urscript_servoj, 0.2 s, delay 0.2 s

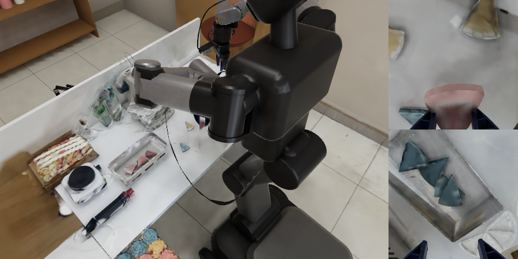R joints -84 -62 88 -80 84 -69 64, 430 -261 166, 0 0 -100, 89 -45 0, 42. L joints -83 39 -93 -114 -109 -71 -123, 253 48 111, 0 0 -100, -90 -43 1, 27. Camera -276 610 1011, 45 -44 -77, -70 -72 0
servoj([-1.4747, -1.0738, 1.5394, -1.3996, 1.4703, -1.2065, 1.1212]) # right
rq_move(150) # right
servoj([-1.4487, 0.6795, -1.6226, -1.9943, -1.9022, -1.2352, -2.1469]) # left
rq_move(187) # left

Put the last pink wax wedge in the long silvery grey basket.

rq_move(151) # right
servoj([-1.3705, 0.9716, -1.6207, -1.8807, -1.7923, -1.1287, -1.9225]) # left
rq_move(204) # left
